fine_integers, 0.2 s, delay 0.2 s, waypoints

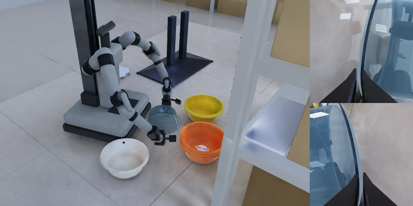R 395 -88 93, -5 88 -48, 15 -46 -87, 6. L 337 169 89, 22 -86 -46, 4 -46 89, 7. Camera 830 -1457 1333, -28 78 -56, 94 34 0
39513,-8781,9303,-20586,-1890,-459,585,33725,16944,8915,20468,1765,2080,656

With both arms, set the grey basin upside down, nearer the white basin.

39082,-8864,5767,-21252,-1876,-735,0,34086,16687,5804,21177,1785,2060,0
